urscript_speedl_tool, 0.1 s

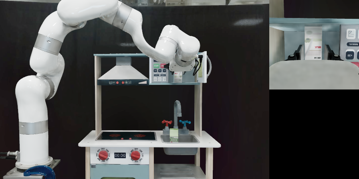R 204 -41 1144, 2 29 96, -100 1 2, 45. Camera 269, 0 4 100, 100 1 0

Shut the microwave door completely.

speedl(in_tool([0.058, -0.006, -0.217, 0.00, 0.00, 0.00]), a=5)
rq_move(124)
